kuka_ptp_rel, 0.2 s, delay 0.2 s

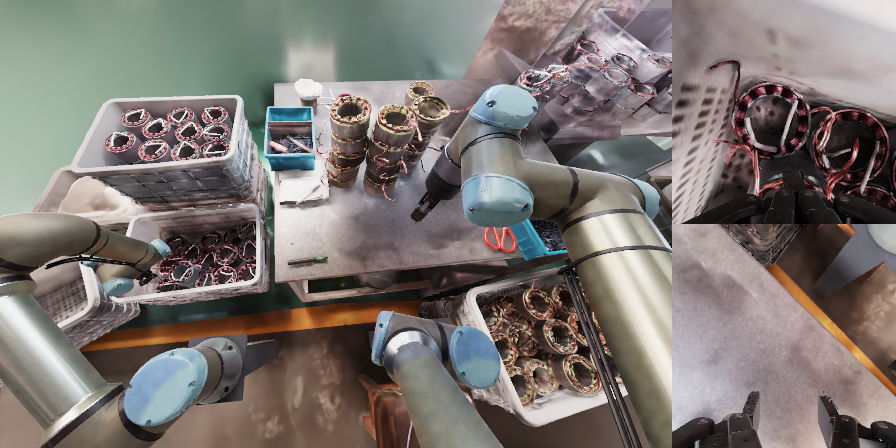R joints 75 -114 122 -99 -90 -60, 341 -266 984, 0 -1 -100, -71 70 -1, 48. L joints 130 -16 93 -167 -90 109, 363 796 386, 0 0 -100, 92 38 0, 1. Camera 73 7 1496, 42 -8 -90, -7 -100 5

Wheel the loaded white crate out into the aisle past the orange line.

R: GRIP(48.5)
L: PTP_REL {A1 1.53, A2 -1.69, A3 1.10, A4 0.53, A5 0.39, A6 8.78}
L: GRIP(0.0)
